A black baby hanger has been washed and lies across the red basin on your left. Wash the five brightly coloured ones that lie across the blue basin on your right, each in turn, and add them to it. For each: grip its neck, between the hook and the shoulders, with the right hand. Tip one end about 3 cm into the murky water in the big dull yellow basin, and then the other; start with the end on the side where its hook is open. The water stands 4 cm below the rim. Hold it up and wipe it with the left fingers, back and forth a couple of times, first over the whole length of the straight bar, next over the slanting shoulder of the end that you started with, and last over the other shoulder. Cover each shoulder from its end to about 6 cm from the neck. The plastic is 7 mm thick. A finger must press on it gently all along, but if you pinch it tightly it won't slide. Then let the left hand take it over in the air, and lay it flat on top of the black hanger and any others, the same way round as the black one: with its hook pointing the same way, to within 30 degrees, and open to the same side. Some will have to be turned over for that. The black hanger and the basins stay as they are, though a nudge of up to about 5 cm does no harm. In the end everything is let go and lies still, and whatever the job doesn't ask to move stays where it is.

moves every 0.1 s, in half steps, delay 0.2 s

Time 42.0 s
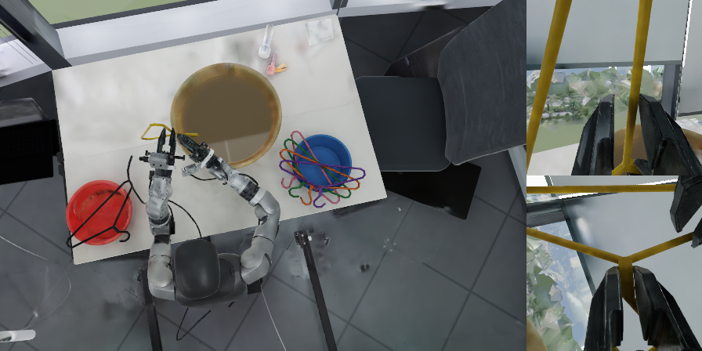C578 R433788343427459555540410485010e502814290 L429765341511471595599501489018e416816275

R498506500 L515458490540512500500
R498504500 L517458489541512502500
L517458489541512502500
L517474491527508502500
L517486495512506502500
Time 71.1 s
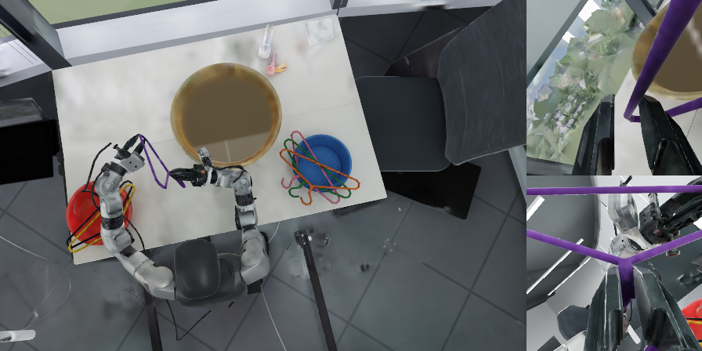C578 R429786311411454495461568562010e485827283 L407782339542520589558570457017e387800261

R498504500 L556394406522522486500
R498504502 L554394406522522486500
L552392407522522486500
L550394407522520488500
L546396408522518488500
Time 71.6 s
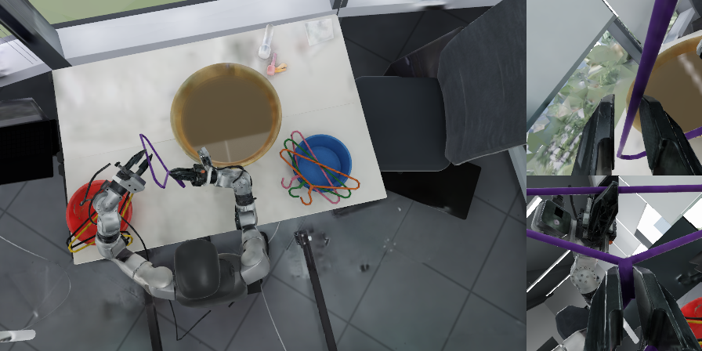C578 R429786311411455496462568563010e485827283 L419763321557505582557569456017e384797258

R500504500 L539406417520516489500
L531418428517514489500
L504468477507504495500
L479512520500494500500
L476518526500490502500
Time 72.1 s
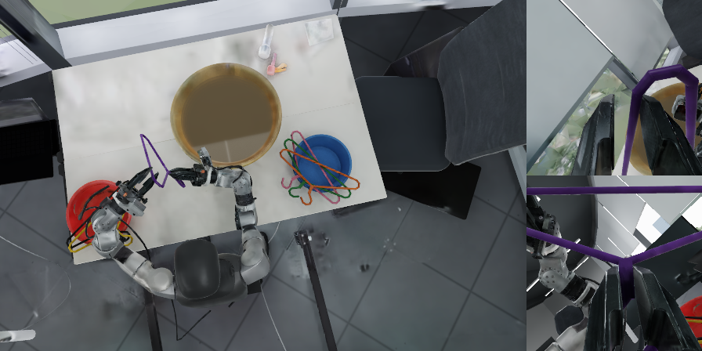C578 R429787311410456496463569563010e485827283 L428745305568492573556570456018e385790258

R501492494 L471528535497488505500
R503486491503496506490 L466540544493484505500
R503488493 L458552555491482506500
R501490494 L458554555493482505500
R501492496 L458552557493482507500
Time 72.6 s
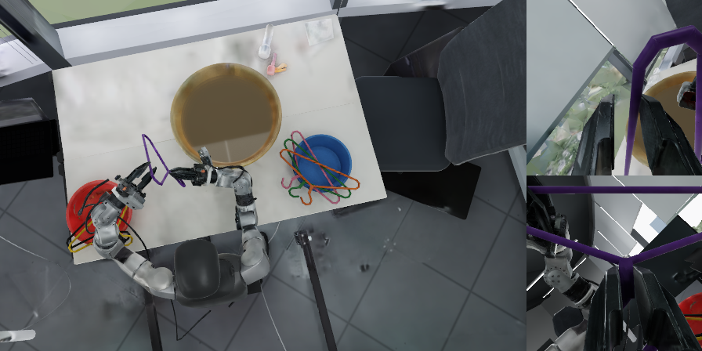C578 R429788312410457497465570562010e486827283 L424752311564496576556570456017e384793258

R501492496 L460550555493482507500
R501494496 L460550555493482507500
R499496496 L458554557493482505500
L460550555493484507500
L460550555493484507500
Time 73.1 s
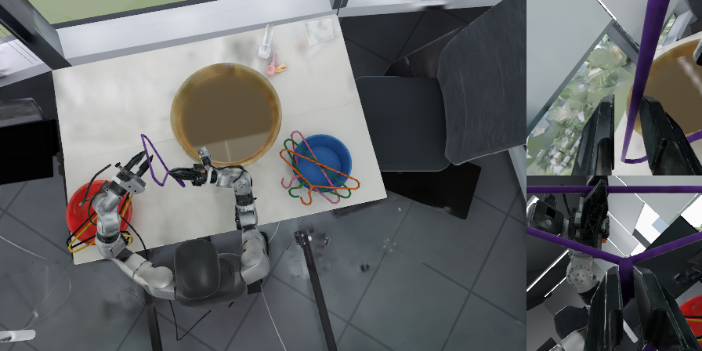C578 R429787312410456496463569562010e486827283 L418765323556506582556570456017e384798258

L458550555493484507500
L458550553493482507500
L458548553493484509500
L458546553495484509500
L460544553495486509500
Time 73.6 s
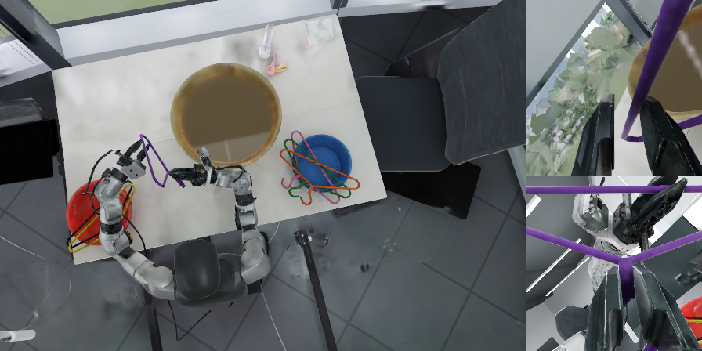C578 R429787311411455496463569562010e485827283 L410778336547516587557569456017e386800260

L462542553495486509500
L464538552495486509500
L471522535497488505500
L493482495506498499500
R501498496 L505452465510502496500
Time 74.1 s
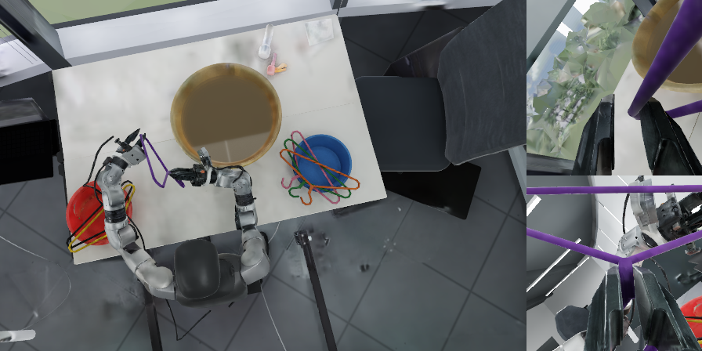C578 R429787312410456497463569562010e485827283 L404790347538525589557570456017e390801265

R501498496 L523422440515508492500
L543400424520516487500
R499504506 L559392414522522486500
R499504504 L559392412522524486500
R498504502 L559394410522524486500
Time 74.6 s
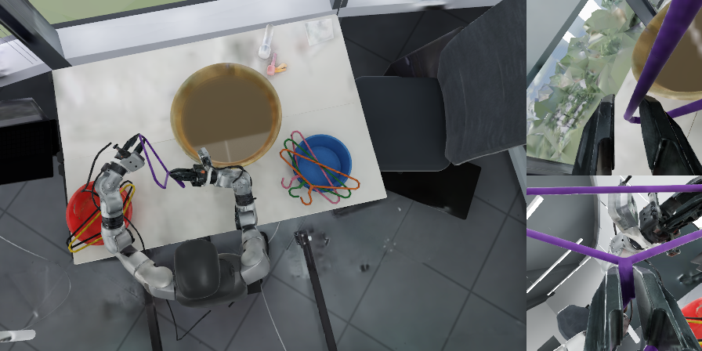C578 R429786311411455495462568562010e485827283 L407782339542520589558570457017e387800261

R498504502 L555396410522522486500
L552398409522520486500
L552396409522520488500
L550398409522520488500
L546398410520520489500
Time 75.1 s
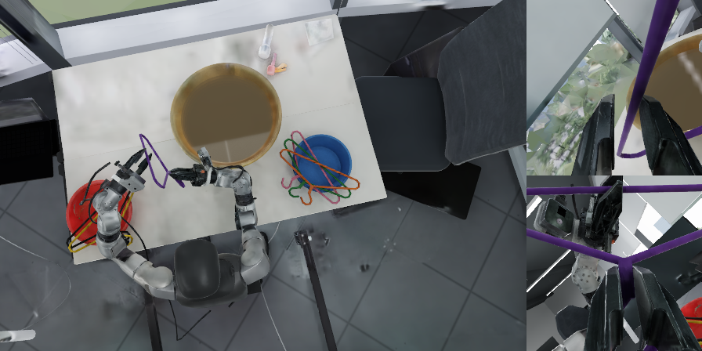C578 R429786311411455495462568563010e485827283 L418763322556505582557569456017e384797258

R500504502 L538408419518516489500
R500504500 L531420430517514489500
R500504500 L518462450511506492500
L511494466507502495500
L483522468504498501500
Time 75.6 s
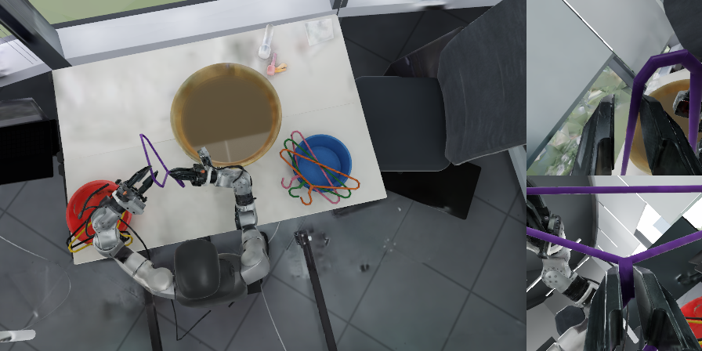C578 R429787311411455496463569562010e485827283 L428746306567492574556570456018e385791258

R502496500 L460534462503496506500
R502494500 L456532463503496506500
R502494500 L477536481508496511500
R500496500 L491550506510492515500
R500496500 L495560521513490516500
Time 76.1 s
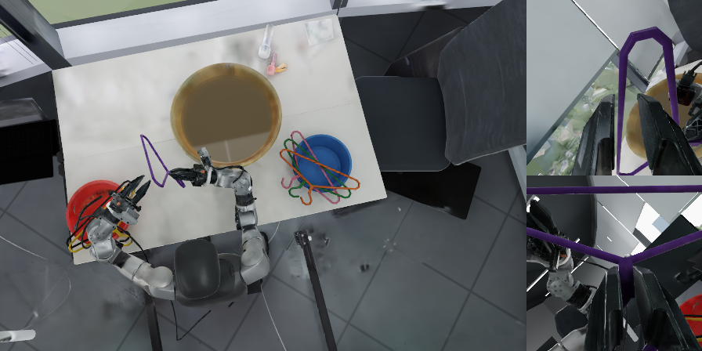C578 R429787311410456496463569562010e486827283 L421752301564492577558570459017e382797253

L494560523515488518500
L494558525515486520500
L494556525515486518500
L496560527513488518500
L496562527513488518500
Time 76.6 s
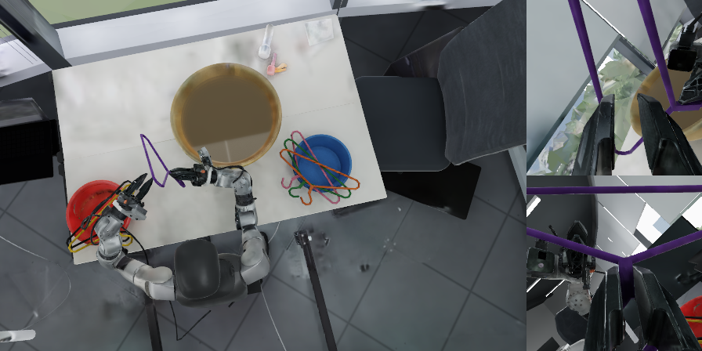C578 R429787311411455496463569562010e486827283 L419767306558494581553578468017e381809249

L496558525511488518500
L500536514510492515500
L502528512508494513500
L502528512508496511500
L500530512506496509500
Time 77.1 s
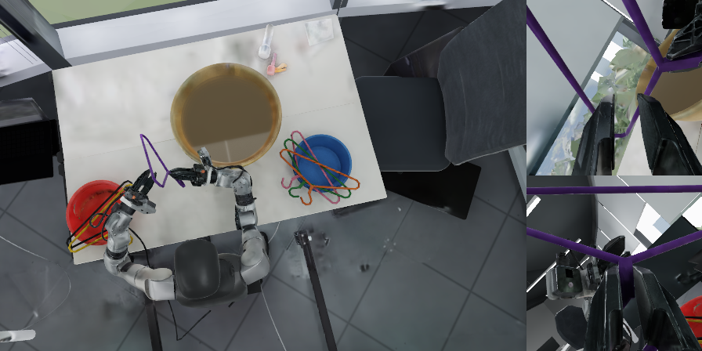C578 R429787311411455496463569562010e485827283 L417780312551495586547585477017e383817245

L498524511505496507500
L499518506505496505500
L499514506505496505500
L501512504505496505500
L501512504503498506500
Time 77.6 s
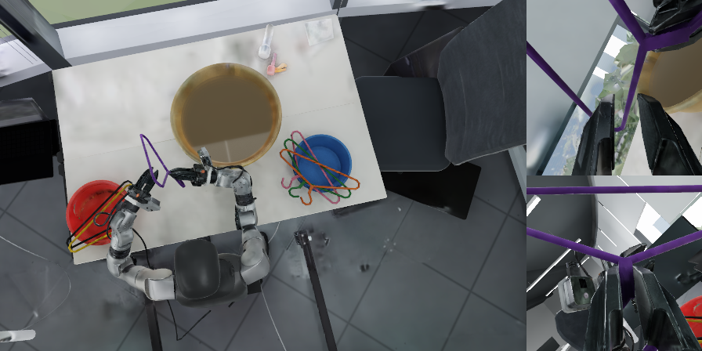C578 R429787311411456496463569562010e485827283 L417786315548495588544588481017e384820243

L501514504503498504500
L500510502
L500504500
hold
hold
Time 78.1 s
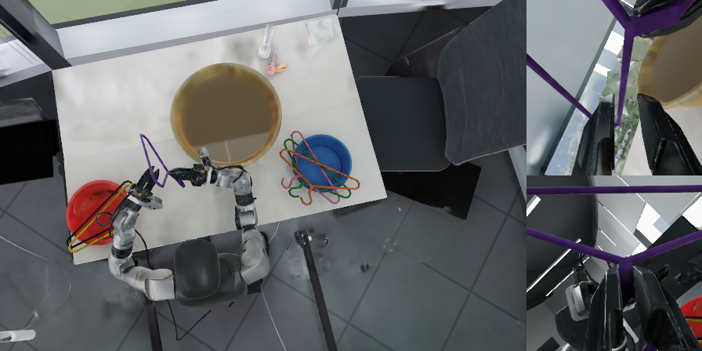C578 R429787311411456496463569562010e485827283 L417789317546495589542589483017e385821243

L501496496
L501498496
L501498496
L502496498
L502494498
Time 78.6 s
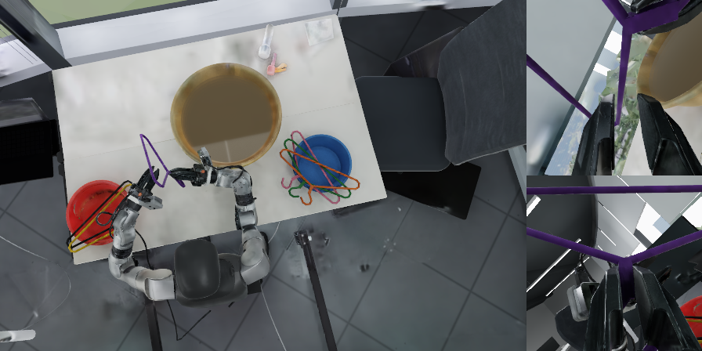C578 R429787311411456496463569562010e485827283 L417790317546496589542589483017e385822243

hold
hold
hold
hold
L512496526
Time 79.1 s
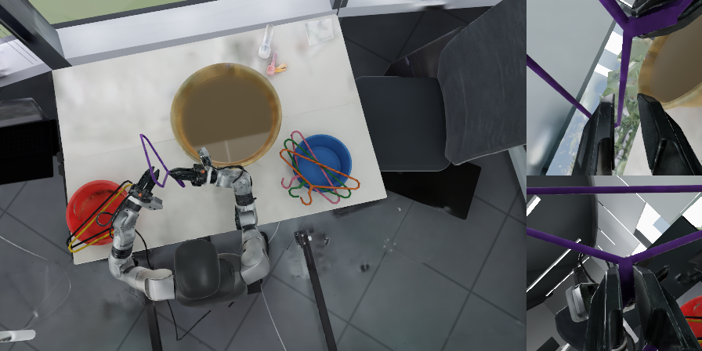C578 R429787311411456496463569562010e486827283 L417789316546495588542589483017e385821243

L527492552502498500500
L531498568
L514504548
R496504488500494498490 L500502526
R497502494 L475506532496494503500
R500500498 L457516549496492501500
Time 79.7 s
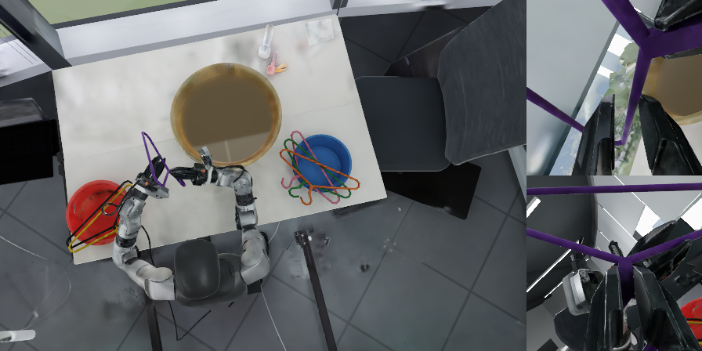C578 R429787312411455497463569563010e486827283 L422787325547494588542590484017e387819251

L461514545498490500500
L457516549500490500500
L456518554500490502500
L446522565498488500500
R502502502 L444526568498486500500
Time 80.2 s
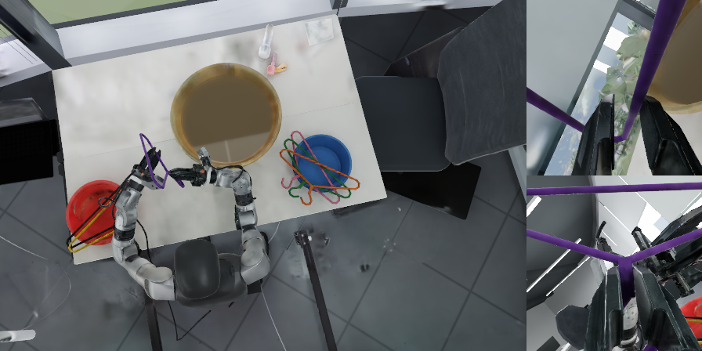C578 R429787311411455495462569562010e485827283 L416790333544497590541590483017e388817255

R502502502 L444526568498486500500
R502502502 L459520545498490502500
R502502502 L494498499502498502500
R502502502 L524476462504504499500
L528470459506504499500
